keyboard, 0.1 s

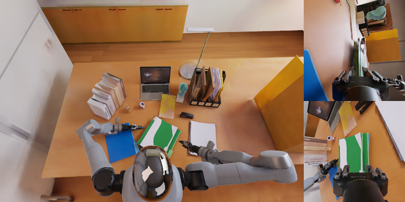R 236 1207 372, -56 66 50, 57 75 -35, 51. L -70 1311 544, 97 22 11, 23 -97 -13, 26. Camera 1361, 1 85 53, 100 -1 0

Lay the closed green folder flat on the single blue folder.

R> x1 L> d5 f1 s4
